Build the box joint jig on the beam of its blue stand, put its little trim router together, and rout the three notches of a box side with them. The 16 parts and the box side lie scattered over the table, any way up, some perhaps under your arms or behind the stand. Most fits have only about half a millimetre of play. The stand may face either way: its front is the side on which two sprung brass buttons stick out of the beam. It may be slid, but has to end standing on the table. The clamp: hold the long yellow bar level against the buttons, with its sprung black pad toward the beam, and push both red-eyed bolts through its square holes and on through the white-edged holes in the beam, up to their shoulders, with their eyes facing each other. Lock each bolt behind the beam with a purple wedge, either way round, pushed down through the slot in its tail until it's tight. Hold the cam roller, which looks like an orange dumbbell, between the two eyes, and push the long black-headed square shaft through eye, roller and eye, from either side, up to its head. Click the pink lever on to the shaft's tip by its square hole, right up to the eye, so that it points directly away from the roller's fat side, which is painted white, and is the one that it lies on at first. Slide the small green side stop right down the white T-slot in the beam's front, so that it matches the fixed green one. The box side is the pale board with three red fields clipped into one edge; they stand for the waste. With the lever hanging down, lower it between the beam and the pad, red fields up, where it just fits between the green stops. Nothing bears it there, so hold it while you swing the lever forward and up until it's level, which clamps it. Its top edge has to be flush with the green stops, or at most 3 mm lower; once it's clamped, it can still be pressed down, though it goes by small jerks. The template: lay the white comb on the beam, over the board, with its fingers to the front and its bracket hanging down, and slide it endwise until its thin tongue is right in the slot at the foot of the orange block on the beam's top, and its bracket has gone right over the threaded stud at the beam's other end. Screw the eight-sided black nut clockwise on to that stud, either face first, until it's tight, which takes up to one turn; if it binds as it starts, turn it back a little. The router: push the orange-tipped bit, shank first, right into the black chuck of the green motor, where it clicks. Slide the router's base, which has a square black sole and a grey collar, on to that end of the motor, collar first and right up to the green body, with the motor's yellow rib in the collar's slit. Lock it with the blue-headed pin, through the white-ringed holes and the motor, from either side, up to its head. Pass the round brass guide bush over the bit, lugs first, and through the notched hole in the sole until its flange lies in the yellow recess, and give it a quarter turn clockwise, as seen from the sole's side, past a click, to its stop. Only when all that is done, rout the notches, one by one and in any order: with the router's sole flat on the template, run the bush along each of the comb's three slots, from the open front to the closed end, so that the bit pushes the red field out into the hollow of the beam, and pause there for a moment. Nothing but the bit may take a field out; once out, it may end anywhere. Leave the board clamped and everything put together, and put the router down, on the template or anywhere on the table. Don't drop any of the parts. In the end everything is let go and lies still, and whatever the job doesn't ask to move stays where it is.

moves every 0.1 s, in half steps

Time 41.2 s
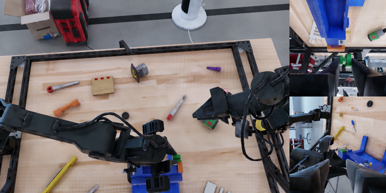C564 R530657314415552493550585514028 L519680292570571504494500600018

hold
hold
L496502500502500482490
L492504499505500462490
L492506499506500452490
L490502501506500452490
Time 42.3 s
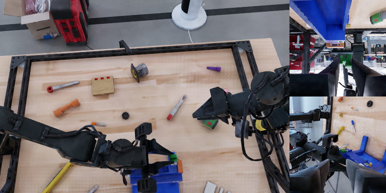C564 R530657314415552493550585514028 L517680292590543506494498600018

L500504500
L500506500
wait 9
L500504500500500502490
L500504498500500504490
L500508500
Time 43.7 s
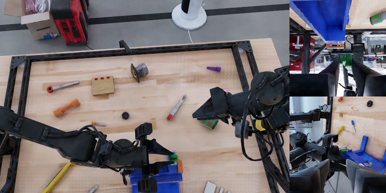C564 R530657314415552493550585514028 L517680292590544506494498600018

L500512500
L500512502
L500514502
L498516502
L498518500
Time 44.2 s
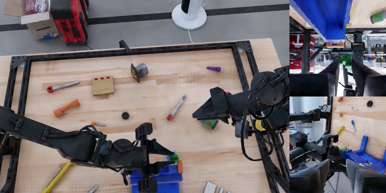C564 R530657314415552493550585514028 L517679292590542506494499600018

L498522500
L498524502
L498526502
L498528502
L496532500
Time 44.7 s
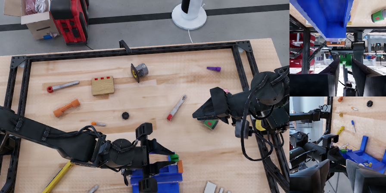C564 R530657314415552493550585514028 L517679292591541506494499600018

L496532500
L498532502
L498532502
L496530500
L496532500
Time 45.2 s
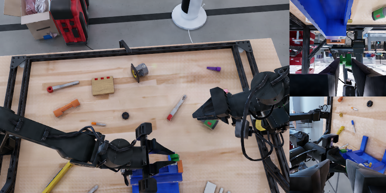C564 R530657314415552493550585514028 L517678292592538506493500600018

L496530502
L496528500501500506490
L496528502501500506490
L496528500501500508490
L496530500501500508490
L496528502499500506490
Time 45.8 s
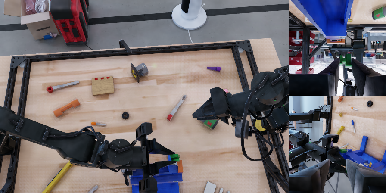C564 R530657314415552493550585514028 L518678292592538506493500600018

L494528501499500506490
L494528501501500506490
L496530502501500508490
L496530500501500508490
L496528500501500508490
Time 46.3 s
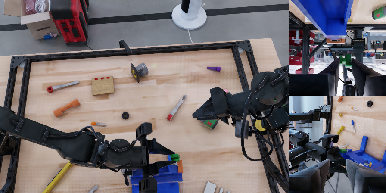C564 R530657314415552493550585514028 L518678292592538506493500600018

L496528500501500506490
L496526502501500506490
L494528499501502508490
L496530502501500508490
L494528501501500506490
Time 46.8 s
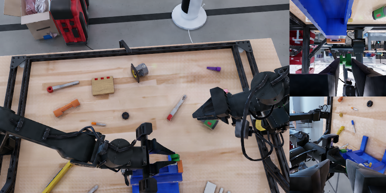C564 R530657314415552493550585514028 L518678292592538506493500600018

L496526502501500506490
L494528501501500508490
L496528502501500508490
L496530502499500506490
L494530501499500506490
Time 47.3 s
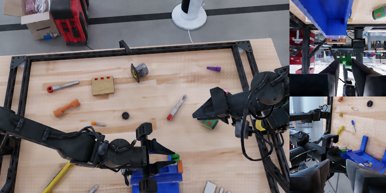C564 R530657314415552493550585514028 L518678292593537506493500600018

L494530499501500508490
L496530500501500508490
L496528502501500506490
L494528501501500506490
L494530501501500508490
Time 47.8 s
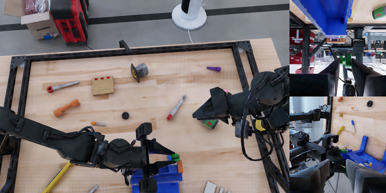C564 R530657314415552493550585514028 L518678292593537506493500600018

L496528502501500508490
L496528502501500508490
L494528501501500508490
L494528499501500506490
L494528499501500506490
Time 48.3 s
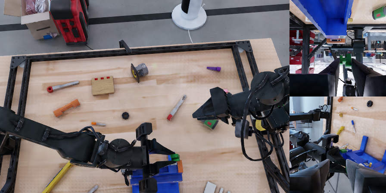C564 R530657314415552493550585514028 L518678292593537506493500600018

R502502500500500500511 L496512500501500506490
R500500500500500500511 L498496502501500508490
R500500500500500500507 L494474498499502508490
L491458493499502508490
L475444460497506512490
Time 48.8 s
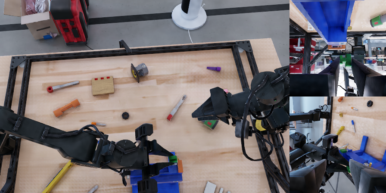C564 R530657314415552493550585514039 L516679290588548505495498600018

L464426429493510511490
R485498489498498504500 L447434413493512513490
R472492476495494508500 L439448415493512515490
R451488458491490511500 L431454418493512517490
R437484442489484515500 L424456423495512518490
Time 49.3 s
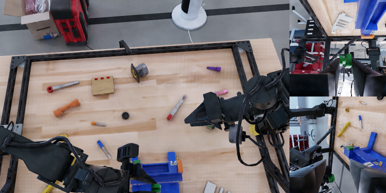C564 R523656308412546486545589513039 L502665269580560494505504600018

R418480421484478521500 L418456431496512518490
R409478408482474527500 L411456436496512518490
R408482396481470531500 L420458453497510516490
R413486390479468532500 L431464464497508512490
R424496383479464534500 L448474478499504508490
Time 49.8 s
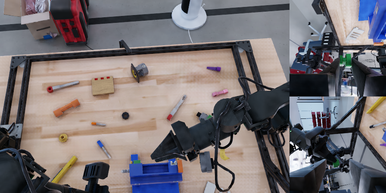C564 R502653286410523462523597506039 L484657256570570486513506599018

R434504380479462538500 L459478485499504506490
R451510393483468533500 L479486492
R462512408488472527500 L494488499
R465504437493484515500 L500494502
R463502461498496506500 L500492500
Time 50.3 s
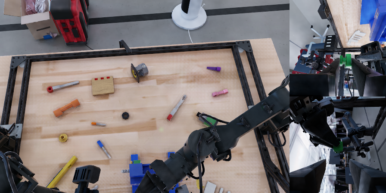C564 R489655261421495438498600495039 L479655254567572485515507599018

R479498482 L500492500
R494500496 L498492500
L500496500
L500496502
hold
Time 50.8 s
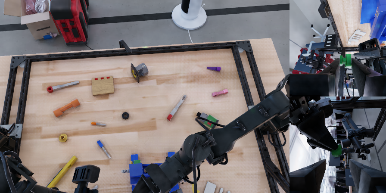C564 R487656259421496439498600495039 L479654254568572485515507599018

hold
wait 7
R492498497
R484496495
R475494488
R469496483498502500500
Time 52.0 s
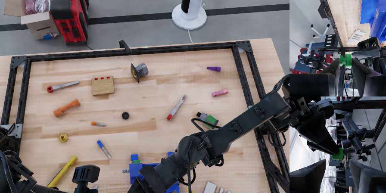C564 R483655258421495439498600495039 L478655254568572485515507599018

R473496484
R479498488
R491500493
hold
hold
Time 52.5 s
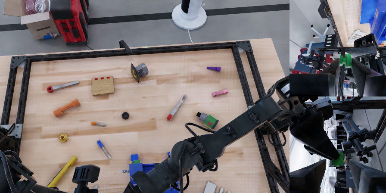C564 R480655256420495440498600495039 L478655254568572485515507599018

hold
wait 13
R500500500500500500461
R500502498502500500461
R500500500500500500474
R498500500500500502481
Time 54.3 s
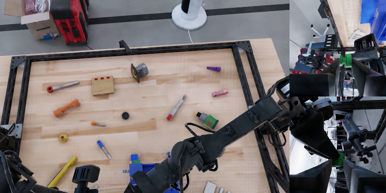C564 R480655256420495440498600495019 L478655254568572485515507599018

R500500498500500500481
R500500500500500500481
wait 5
R500504498
hold
hold
hold
L500498500500500500514
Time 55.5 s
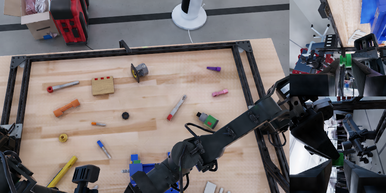C564 R480655256420495440497600495019 L478655254568572485515507599018

L500498500500500500509
L500500500500500500507
hold
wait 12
R494514505504502496490
R487530511508502495490
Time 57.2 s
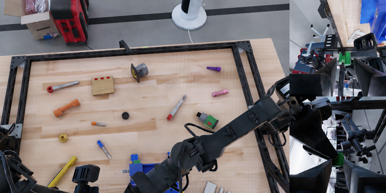C564 R480656256420496440498600496019 L478655254568572485515507599027

R478536528511502485490
R468540545514502477490
R471512582507500460490
R474484614500502448490 L504494496
R509458609491496443490
